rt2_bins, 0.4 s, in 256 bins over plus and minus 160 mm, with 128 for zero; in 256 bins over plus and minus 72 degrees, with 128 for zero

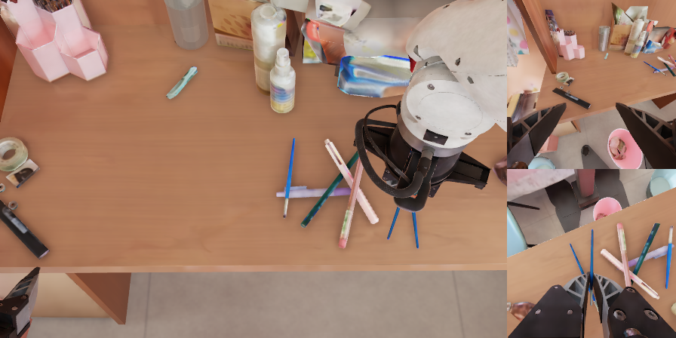R 475 -160 47, 0 0 -100, 39 92 1, 4. L 352 307 99, 78 -21 -59, -26 -97 -1, 80. Camera 153 1 703, 47 4 -88, 1 -100 -4

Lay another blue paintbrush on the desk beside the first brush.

0 130 97 122 128 128 148 251 128 128 128 128 128 128 0
